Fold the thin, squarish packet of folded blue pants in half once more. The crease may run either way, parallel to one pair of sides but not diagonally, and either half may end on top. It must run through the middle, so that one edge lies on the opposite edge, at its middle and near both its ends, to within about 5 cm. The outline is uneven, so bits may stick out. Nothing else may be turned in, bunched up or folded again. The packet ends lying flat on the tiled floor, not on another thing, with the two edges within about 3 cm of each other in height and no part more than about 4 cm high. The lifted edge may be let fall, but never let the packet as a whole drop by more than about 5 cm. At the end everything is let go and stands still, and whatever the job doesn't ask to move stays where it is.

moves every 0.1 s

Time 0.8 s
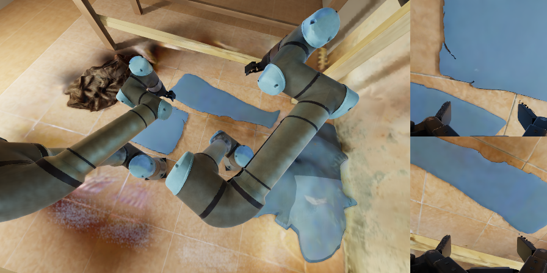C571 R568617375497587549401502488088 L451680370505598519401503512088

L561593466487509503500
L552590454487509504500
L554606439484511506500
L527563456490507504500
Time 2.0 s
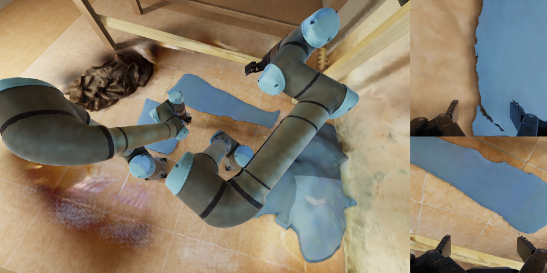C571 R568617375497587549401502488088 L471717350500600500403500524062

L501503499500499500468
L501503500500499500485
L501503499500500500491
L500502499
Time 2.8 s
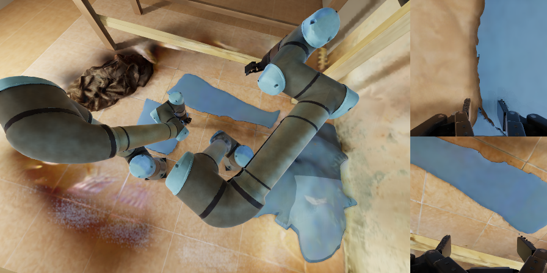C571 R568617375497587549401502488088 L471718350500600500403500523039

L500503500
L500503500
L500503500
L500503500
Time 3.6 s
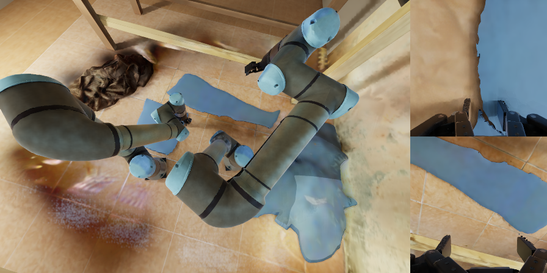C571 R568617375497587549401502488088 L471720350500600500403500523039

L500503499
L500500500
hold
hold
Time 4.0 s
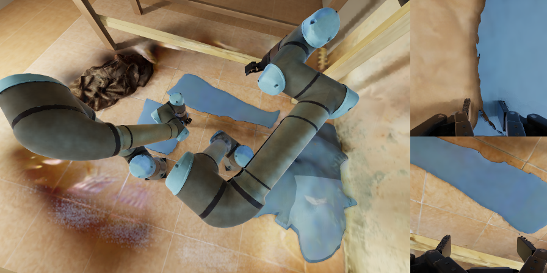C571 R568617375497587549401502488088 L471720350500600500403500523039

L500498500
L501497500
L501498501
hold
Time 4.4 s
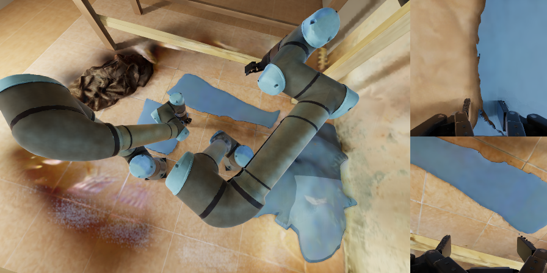C571 R568617375497587549401502488088 L471720350500600500403500523039

hold
L501499500500500500462
L500499500500500500462
L500499500500500500463
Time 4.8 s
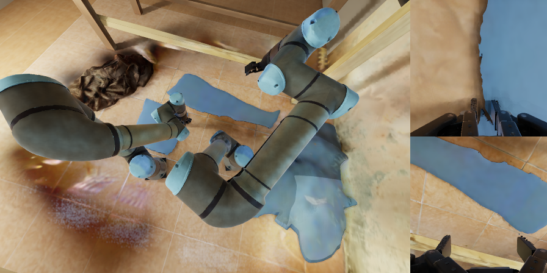C571 R568617375497587549401502488088 L471720350500600500403500523015

L500499500500500500480
L500499500500500500492
L500499500500500500492
L500500500500500499492
hold
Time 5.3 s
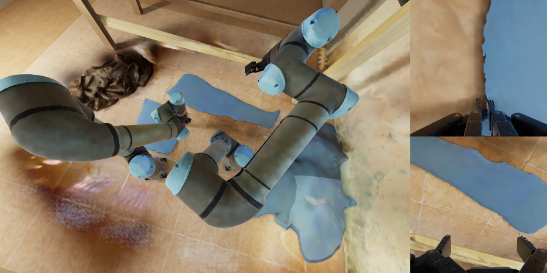C571 R568617375497587549401502488088 L471719350500600500403501523009

L497483501
L494466501501500500492
L485448503
L477445504501499500492
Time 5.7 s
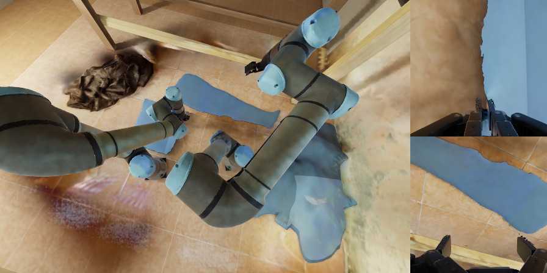C571 R568617375497587549401502488088 L468707350501600500403500523009

L465445507500498500492
L459449508500497500492
L452456509500497500492
L449461509500497500492
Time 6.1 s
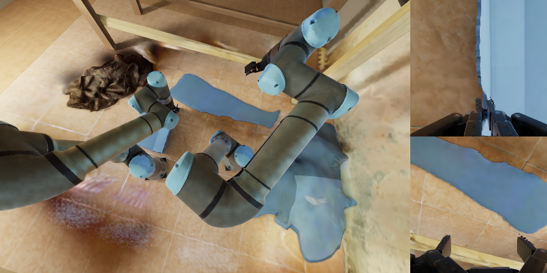C571 R568617375497587549401502488088 L452689353500600500402500520009

L447465509500497500492
L446465509500497500492
L466478506
L486491502
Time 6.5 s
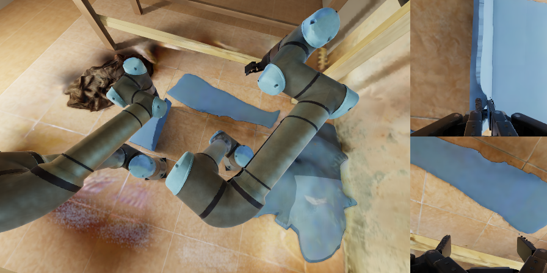C571 R568617375497587549401502488088 L436678356500600500401500517010

hold
hold
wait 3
L493501503
L473502508500499500492
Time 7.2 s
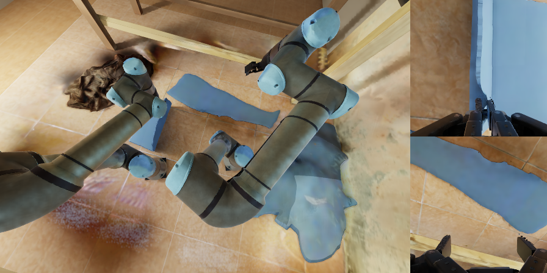C571 R568617375497587549401502488088 L435679356500600500401500517010

L449504513500497500492
L433505513500496500492
L434506510500497500492
L451505504
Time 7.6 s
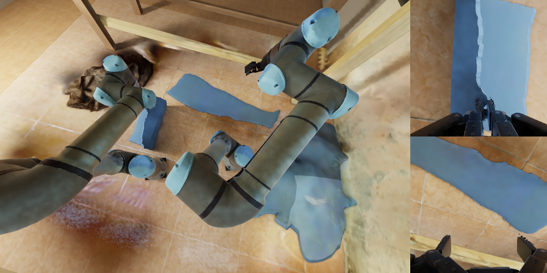C571 R568617375497587549401502488088 L413680360500600501401500513010

L476503501
L493502499
hold
hold
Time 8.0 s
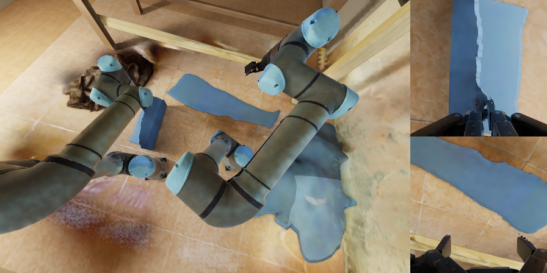C571 R568617375497587549401502488088 L410681360500600501401500513009

hold
L494508503
L480526510499499500492
L461551517499498500492
L445570516
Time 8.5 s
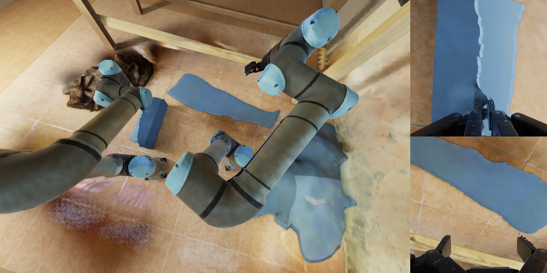C571 R568617375497587549401502488088 L403689364500600500401500512009

L439575508500498500492
L444567499
L461547495
L482522497
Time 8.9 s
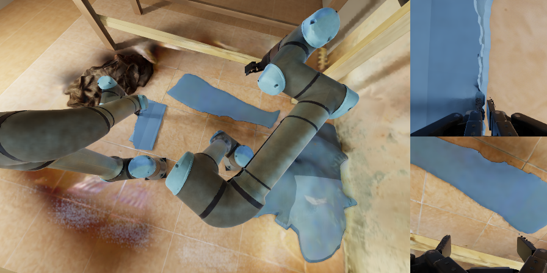C571 R568617375497587549401502488088 L383714365500600500401500510009

L495506499
hold
hold
hold
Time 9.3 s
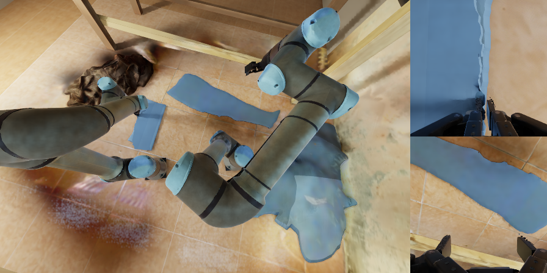C571 R568617375497587549401502488088 L383714365500600500401500510009

L499499499500499500540
L500498499500499500540
L500484500500499500540
L500471500500500500529
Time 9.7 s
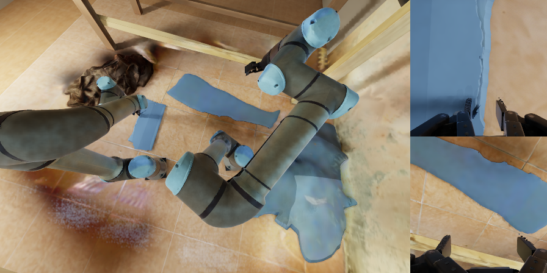C571 R568617375497587549401502488088 L382712364500600500400500509042

L500450502500500500516
L500440501
L500431502
L500432501
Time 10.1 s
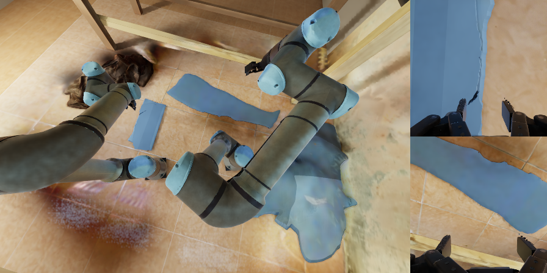C571 R568617375497587549401502488088 L382690365500600499400500509051

L500436501
L500439501
L500463501
L500483500
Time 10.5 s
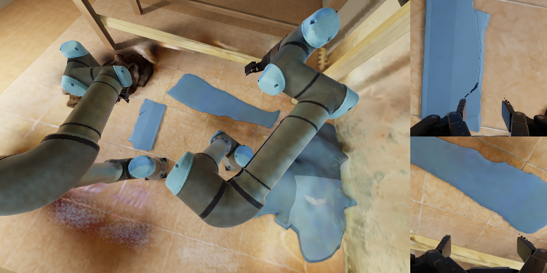C571 R568617375497587549401502488088 L382672365500600499400500509051

hold
hold
hold
hold
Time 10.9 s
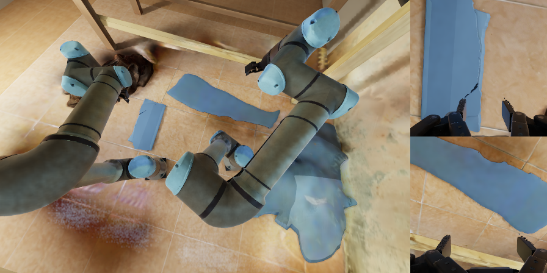C571 R568617375497587549401502488088 L382672365500600499400500509051

hold
hold
hold
hold
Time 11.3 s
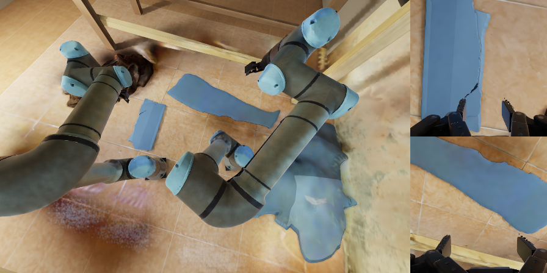C571 R568617375497587549401502488088 L382672365500600500400500509051

hold
hold
hold
hold
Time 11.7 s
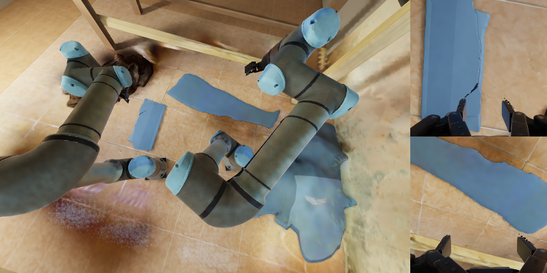C571 R568617375497587549401502488088 L382672365500600500400500509051

done
